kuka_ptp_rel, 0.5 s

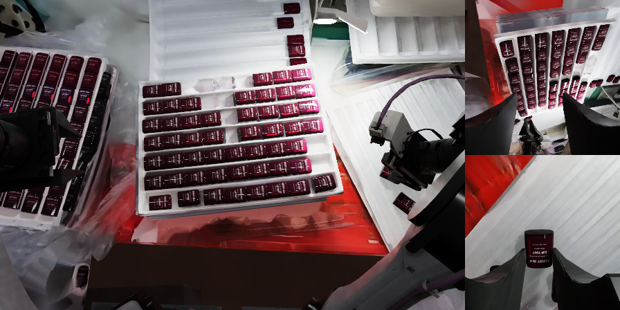R joints -40 121 74 -49 -30 -105, 305 -317 76, 26 43 -86, 89 -46 4, 28. L joints 34 78 80 -78 6 -64, 236 231 314, 26 5 -96, 96 12 27, 49. Camera 42 -24 800, 37 5 -93, 3 -100 -4

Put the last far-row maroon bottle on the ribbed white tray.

R: PTP_REL {A1 0.12, A2 -0.57, A3 -0.66, A4 0.70, A5 0.42, A6 0.04}
R: GRIP(44.2)
L: GRIP(49.1)
